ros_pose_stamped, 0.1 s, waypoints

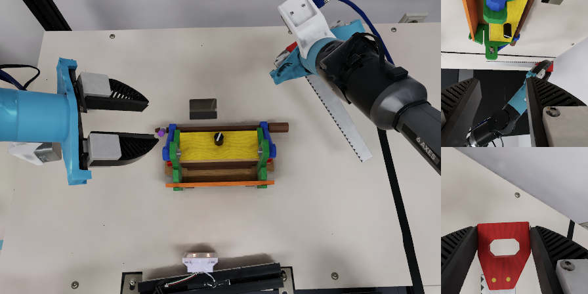R 491 -206 117, 70 -2 -72, 36 -85 37, 54. L 290 70 219, 19 -78 -60, 97 22 2, 47. Camera 105 -31 619, 34 -1 -94, -3 -100 0
right_pose: {position: {x: 0.4906, y: -0.2057, z: 0.1174}, orientation: {x: 0.894, y: 0.246, z: 0.359, w: 0.109}}
right_gripper: {position: 0.0543}
left_pose: {position: {x: 0.2902, y: 0.0703, z: 0.2189}, orientation: {x: 0.561, y: 0.697, z: -0.271, w: 0.354}}
left_gripper: {position: 0.0466}

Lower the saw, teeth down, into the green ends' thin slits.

right_pose: {position: {x: 0.4858, y: -0.1717, z: 0.1515}, orientation: {x: 0.833, y: 0.351, z: 0.408, w: 0.124}}
right_gripper: {position: 0.0371}
left_pose: {position: {x: 0.3084, y: 0.0540, z: 0.2478}, orientation: {x: 0.496, y: 0.687, z: -0.337, w: 0.412}}
left_gripper: {position: 0.0471}
